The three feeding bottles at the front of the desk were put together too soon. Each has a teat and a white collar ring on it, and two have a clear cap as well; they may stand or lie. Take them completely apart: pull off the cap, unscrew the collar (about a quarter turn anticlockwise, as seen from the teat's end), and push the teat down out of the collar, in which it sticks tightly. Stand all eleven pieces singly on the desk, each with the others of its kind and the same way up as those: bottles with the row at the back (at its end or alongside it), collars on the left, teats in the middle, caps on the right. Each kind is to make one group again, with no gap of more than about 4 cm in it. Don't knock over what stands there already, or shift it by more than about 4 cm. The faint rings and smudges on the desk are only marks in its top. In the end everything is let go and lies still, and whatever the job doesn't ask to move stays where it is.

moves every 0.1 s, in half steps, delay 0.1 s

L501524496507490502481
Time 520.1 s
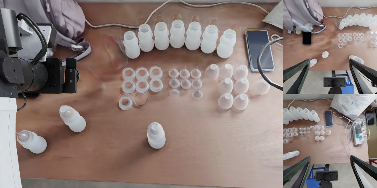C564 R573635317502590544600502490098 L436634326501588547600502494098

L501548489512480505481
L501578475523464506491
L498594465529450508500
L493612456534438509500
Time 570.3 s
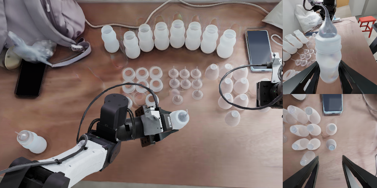C564 R561684329498595531600500508058 L502688316588539526520520404045

R339418449528398523500
R338416445528396525500
R337414442528394525500
R336412438530394524500
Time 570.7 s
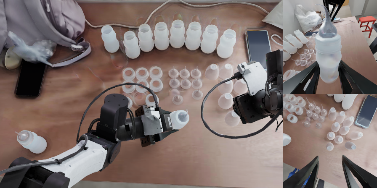C564 R542675322477591534588504548058 L502688316588539526520520404045

R340412439530396524500
R345408441533398526500
R363430465528422525500
R380454483525444522500
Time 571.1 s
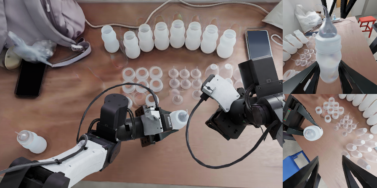C564 R521669313456586525556504583058 L502688316588539526520520404045

R400486500518466518500
R416516504506480515500
R432534497497488511500
R442536494494492508500
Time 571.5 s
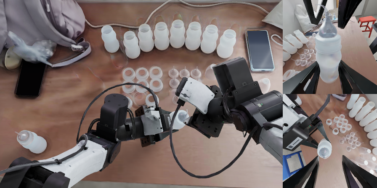C564 R509671316449581527545498589058 L502689316588540527520520404045

R458514492496494507500
R471504488497494505500 L505496496
R480492487500494506500 L505496496
R478486488500492508500 L503496497
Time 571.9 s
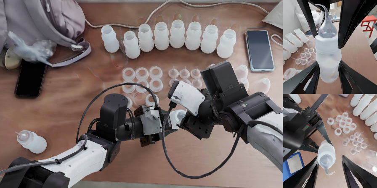C564 R506675317449582526545500589058 L501689317587540527521520404045

R478486488500492508500 L504496499
R478486488500492508500 L504498499
R480486489502494508500 L502498499
R485488490500494506500
R491490492499496504500
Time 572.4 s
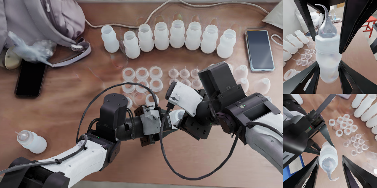C564 R504675316447581525543500590058 L502688317588539527520521404045

R496490495
R497492497
R499492498
R500494500
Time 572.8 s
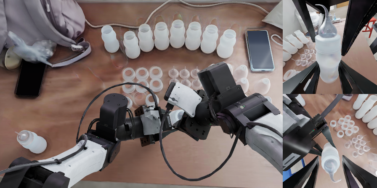C564 R504674315445580524542501591058 L502688317588539527520521404045

R500496500
R501496502
R501496502
R501496504
R499496504
R499496504
R499496504
R499496504
R499496504
R499496504
R501496502
